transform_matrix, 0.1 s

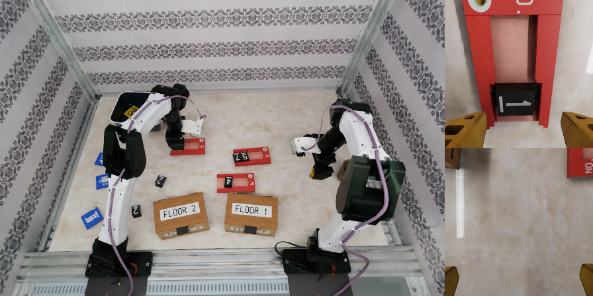R 279 -307 134, -1 32 -95, 100 6 0, 88. L 433 143 56, -2 -3 -100, -100 -2 2, 53. Camera -167 -41 893, 56 2 -83, -1 -100 -3
right matrix: -0.056 0.998 -0.015 0.279 0.946 0.058 0.320 -0.307 0.321 0.004 -0.947 0.134; gripper: 0.088
left matrix: 0.017 -1.000 -0.022 0.433 -1.000 -0.017 -0.026 0.143 0.026 0.023 -0.999 0.056; gripper: 0.053

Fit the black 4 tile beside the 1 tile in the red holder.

right matrix: -0.056 0.998 -0.015 0.278 0.945 0.058 0.321 -0.307 0.321 0.004 -0.947 0.134
left matrix: -0.003 -0.999 0.045 0.403 -0.975 -0.007 -0.224 0.102 0.224 -0.044 -0.974 0.121; gripper: 0.062
